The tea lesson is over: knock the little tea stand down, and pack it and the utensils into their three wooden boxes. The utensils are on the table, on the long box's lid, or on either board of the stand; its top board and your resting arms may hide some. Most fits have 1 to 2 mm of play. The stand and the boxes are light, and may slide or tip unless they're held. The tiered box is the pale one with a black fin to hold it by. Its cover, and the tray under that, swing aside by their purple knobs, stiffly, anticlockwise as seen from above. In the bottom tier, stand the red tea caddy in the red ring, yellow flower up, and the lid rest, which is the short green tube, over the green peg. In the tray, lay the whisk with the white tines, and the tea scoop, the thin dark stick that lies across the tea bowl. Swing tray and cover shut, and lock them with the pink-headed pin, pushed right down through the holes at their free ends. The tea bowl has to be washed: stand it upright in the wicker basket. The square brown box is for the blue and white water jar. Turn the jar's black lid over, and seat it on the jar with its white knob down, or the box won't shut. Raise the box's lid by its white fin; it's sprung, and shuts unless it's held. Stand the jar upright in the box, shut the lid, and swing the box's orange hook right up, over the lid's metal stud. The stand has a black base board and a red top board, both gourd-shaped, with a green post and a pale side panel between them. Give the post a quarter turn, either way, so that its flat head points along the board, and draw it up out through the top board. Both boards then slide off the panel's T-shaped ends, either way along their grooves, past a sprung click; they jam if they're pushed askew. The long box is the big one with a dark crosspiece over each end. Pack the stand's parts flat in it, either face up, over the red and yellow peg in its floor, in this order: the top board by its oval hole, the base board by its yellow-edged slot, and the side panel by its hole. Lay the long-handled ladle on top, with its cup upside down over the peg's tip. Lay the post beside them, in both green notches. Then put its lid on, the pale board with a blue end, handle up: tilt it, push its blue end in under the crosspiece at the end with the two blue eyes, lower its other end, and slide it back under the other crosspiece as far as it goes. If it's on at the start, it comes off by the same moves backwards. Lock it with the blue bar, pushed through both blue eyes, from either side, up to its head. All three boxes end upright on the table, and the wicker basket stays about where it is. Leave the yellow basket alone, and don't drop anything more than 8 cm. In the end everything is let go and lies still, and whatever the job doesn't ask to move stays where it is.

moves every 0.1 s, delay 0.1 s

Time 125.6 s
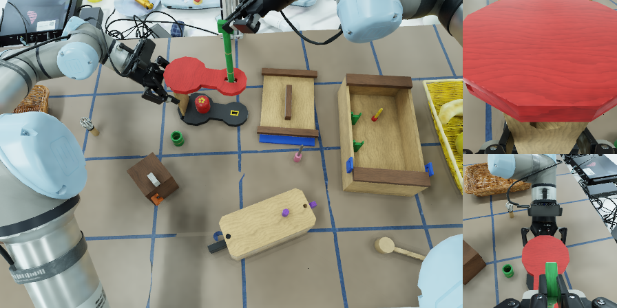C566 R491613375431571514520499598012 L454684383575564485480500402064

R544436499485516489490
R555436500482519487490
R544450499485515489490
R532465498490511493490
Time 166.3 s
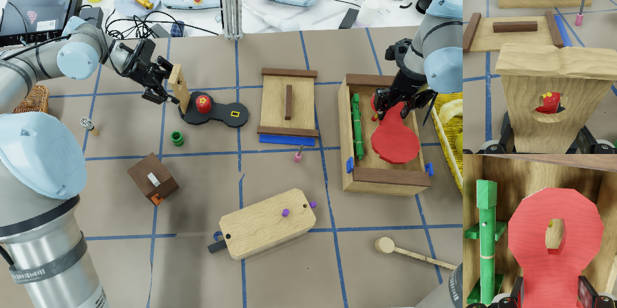C566 R599680355504599485600497502057 L454684383575564485480500402064

R499517500
R499517500
R499517500
R500518500
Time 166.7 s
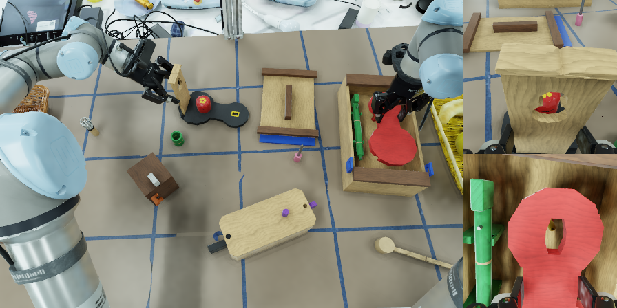C566 R599683355504599485600497502057 L454684383575564485480500402064

R500518501
R500518501
R500518501
R499518500
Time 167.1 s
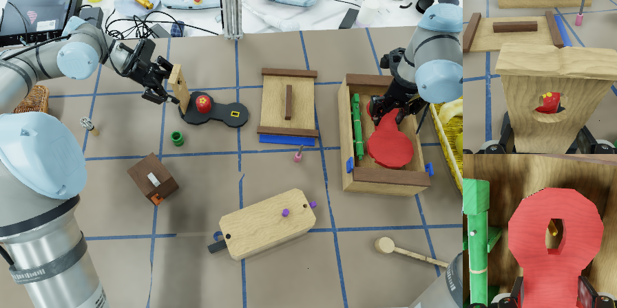C566 R599687356504599485600497502057 L454684383575564485480500402064

R499517500
R499517500
R499516500
R499515500
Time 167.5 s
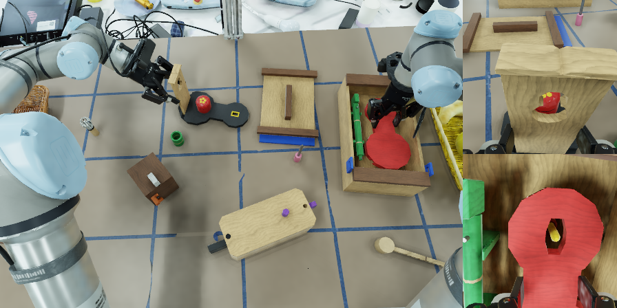C566 R599691356504599485600497502057 L454684383575564485480500402064

R499514500
R499513500
R499512500
R499511500
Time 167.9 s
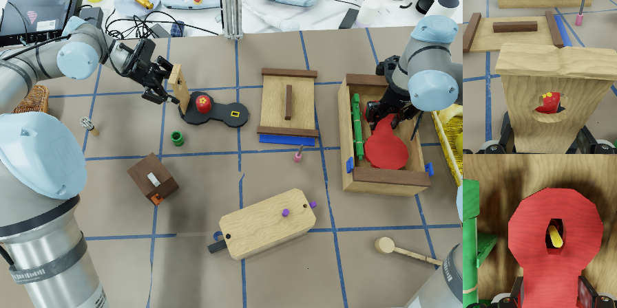C566 R599694356504599485600497502057 L454684383575564485480500402064

R499510500
R499510500
R499509500
R499508500
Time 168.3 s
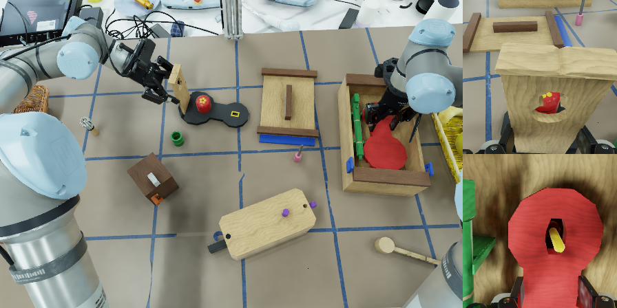C566 R599696356504599485600497502057 L454684383575564485480500402064

R499507500
R499507500
R499507500
R499506500
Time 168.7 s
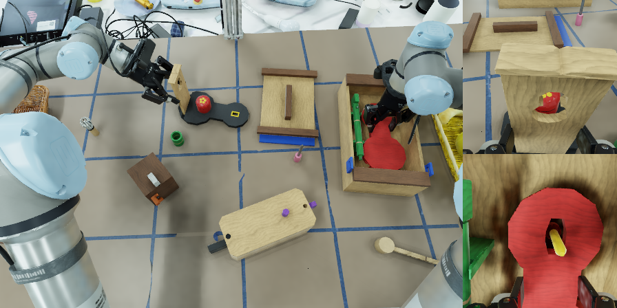C566 R599698356504599485600497502057 L454684383575564485480500402064

R499506500
R499506500
R499506500
R499506500
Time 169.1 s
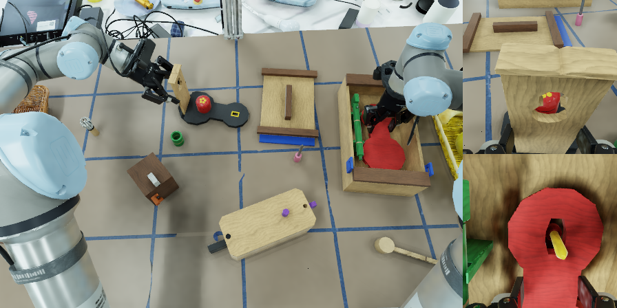C566 R599699356504599485600497502057 L454684383575564485480500402064

R499506500
R499506500
R499506500
R499505499
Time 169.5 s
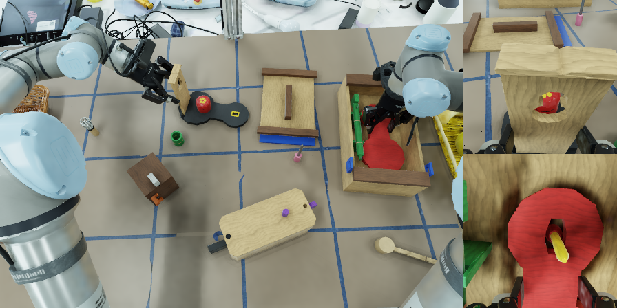C566 R599700356504599485600497502057 L454684383575564485480500402064

R499504499
R499503499
R499502500
R499502500
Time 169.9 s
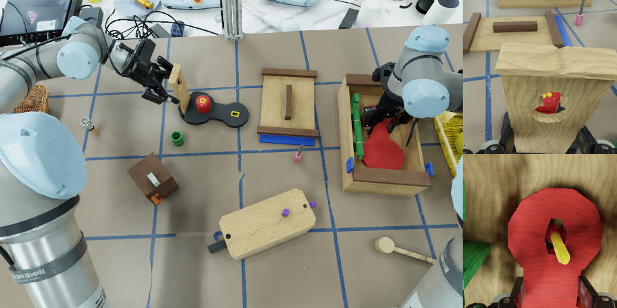C566 R599700356504599485600497502057 L454684383575564485480500402064

R499502500
R499502500
R499502500
R500502500500501500514 L500501501
R500502500500501500505 L500502501499500501490
R500502500500500500505 L500503502498500501490
R499502500500500500505 L500503502
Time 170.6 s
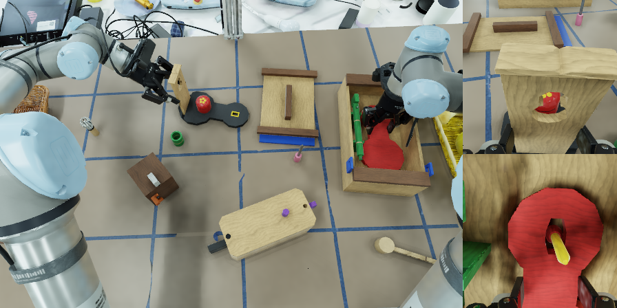C566 R599700356504599485600497502058 L454684383575564485481500402064

R499496499 L501503502
R500489500 L500502501
R500484500
R500478500
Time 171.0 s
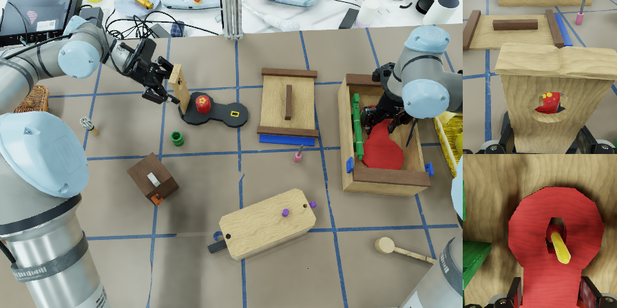C566 R599700355504599485600497502061 L454685383575565484481498402064

R500475501
R500480501
R500486501
R500491501
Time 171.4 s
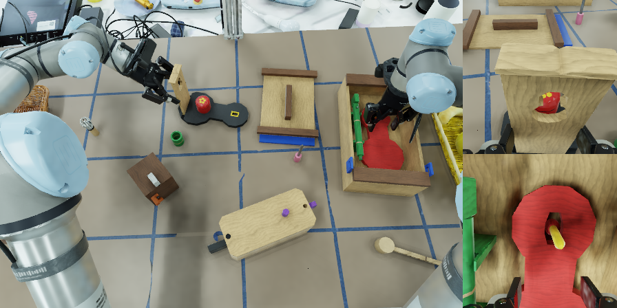C566 R599695355504599485600497502061 L454685383575565484481498402064

R500495501 L501500500499500500522
R500497501 L501500500499500500522
L501500500499500500522
L501500500500500500522
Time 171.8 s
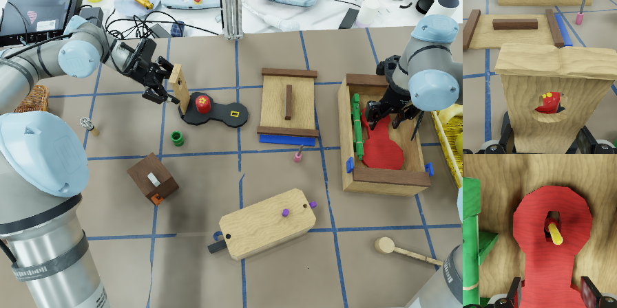C566 R599693355504599485600497502061 L454685383575565484481498402067

L500500500500500500515
hold
L496496501
L491493502
L487489503
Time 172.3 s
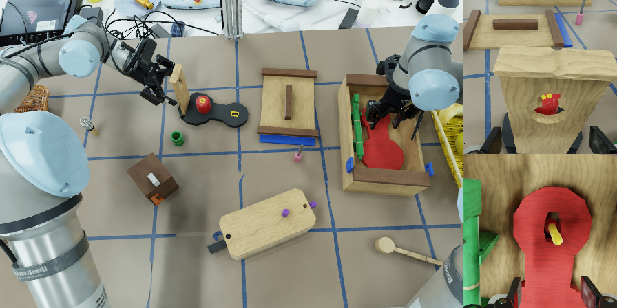C566 R599693356504599485600497502061 L454685383575565483481497402086

L486489503
L484487504
L483485504
L482483504
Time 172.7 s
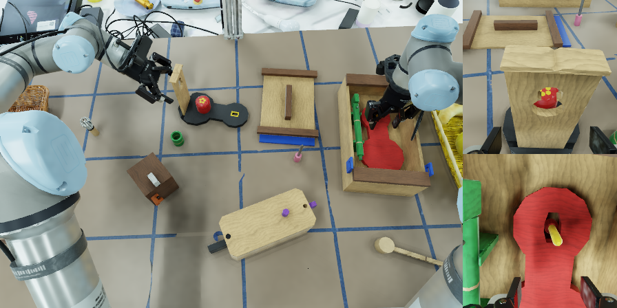C566 R599693356504599485600497502061 L451683384575564483480497402086

L484485504
L488482503501500500460
L492480502501500500460
L495477501501500500460
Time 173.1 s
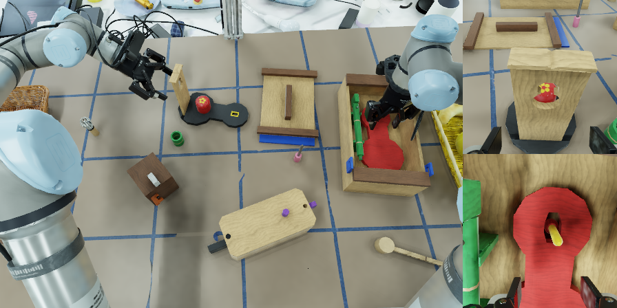C566 R599693356504599485600497502061 L448679385575564483480497402085

L497475500
L498474500500500500466
L498473500500500500481
L498473500500500500490
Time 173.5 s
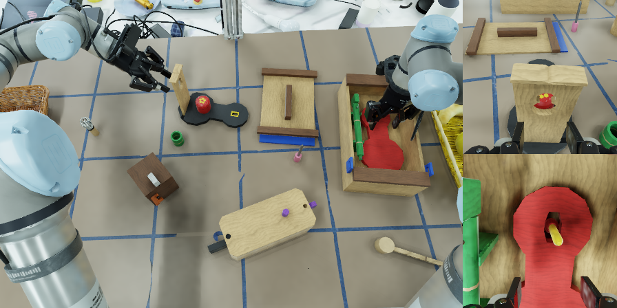C566 R599693356504599485600497502061 L447674385575564483480497402045

L498474500501500500491
L499474500
L499474500
L499473500
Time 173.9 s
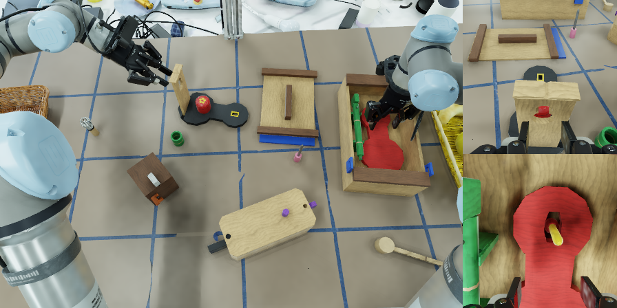C566 R599693355504599485600497502061 L447668385575564483480497402036

L499473500
L499473500
L499473500
L499473500
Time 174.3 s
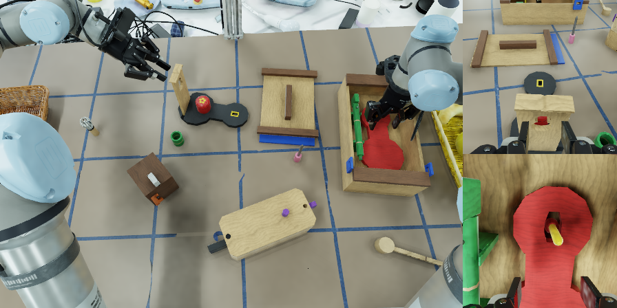C566 R599693355504599485600497502061 L447663385575564483480497402036

L499474500
L499475500
L499477500
L499479500
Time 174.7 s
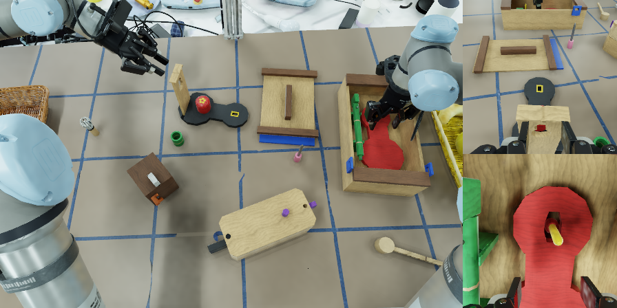C566 R599693355504599485600497502061 L447657385575564483480497402036

L498480500
L498482500
L498483500
L499485500
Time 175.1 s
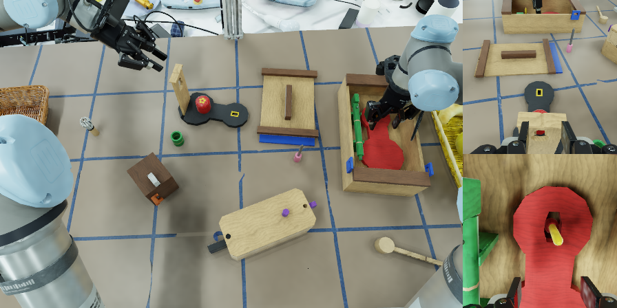C566 R599693355504599485600497502061 L447653385575564483480497402036

L499486500
L499487500
L499488500
L499489500
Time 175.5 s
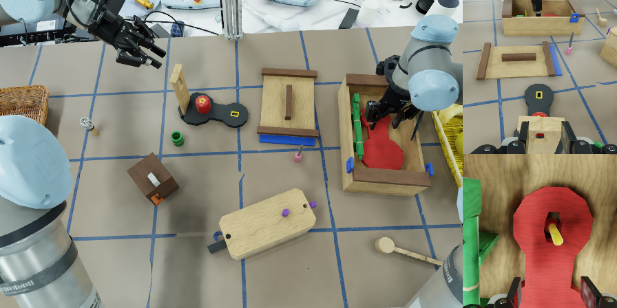C566 R599693355504599485600497502061 L447650385575564483480497402036

L499490500
L499491500
L499492500
L499492500
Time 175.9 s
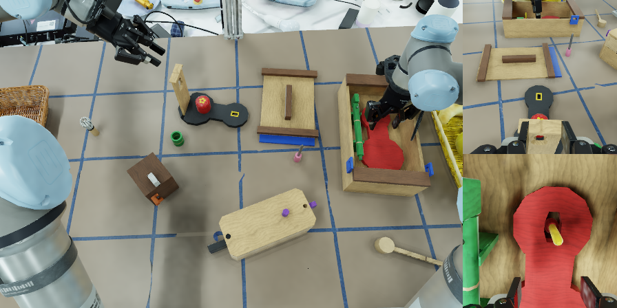C566 R599693356504599485600497502061 L447648385575564483480497402036

L499493500
L499493500
L499493500
L499493500
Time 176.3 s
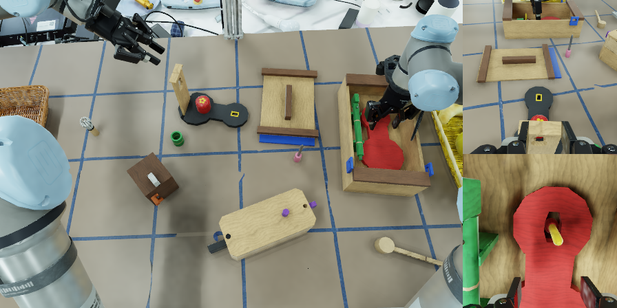C566 R599693356504599485600497502061 L447647385575564483480497402036

L499493500
L499493500
L499493500
L499493500
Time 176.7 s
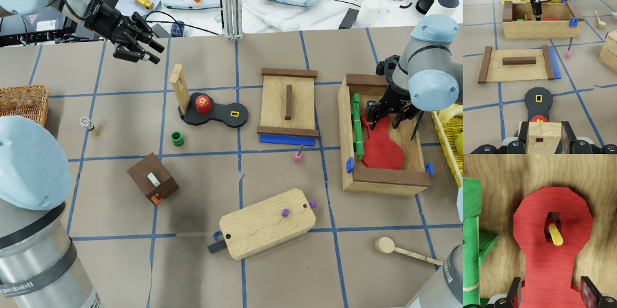C566 R599693356504599485600497502061 L447646385575564483480497402036

L499494500
L499494500
L499495500
L499496500
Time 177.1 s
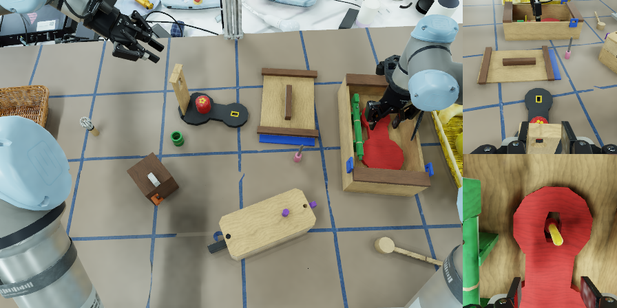C566 R599693356504599485600497502061 L447645385575564483480497402036

L499497500
L499497500
L499497500
L499498500
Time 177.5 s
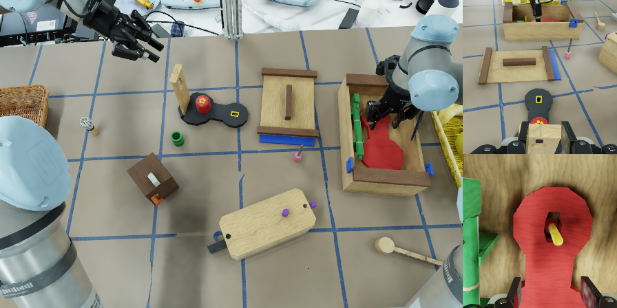C566 R599693356504599485600497502061 L447644385575565483480497402036

hold
hold
hold
hold
